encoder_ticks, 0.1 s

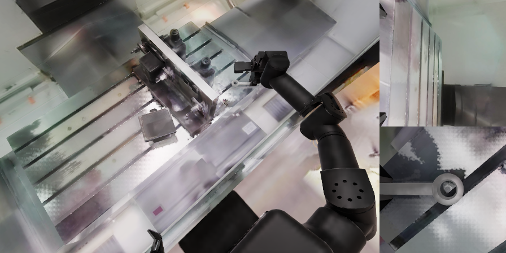R joints -46 -53 40 -54 23 32 77, 491 -591 29, 8 -8 -99, 75 -65 11, 15. L joints 31 76 -42 -136 25 -29 72, 292 269 123, 99 8 -14, 9 -100 0, 106. Camera 254 44 915, 28 -24 -93, -65 -76 0
1521,1447,2499,1430,2315,2415,2925,15,2401,2915,1569,506,2336,1721,2864,106

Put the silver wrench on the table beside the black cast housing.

1510,1417,2492,1374,2324,2442,2967,0,2401,2915,1569,506,2336,1721,2864,107
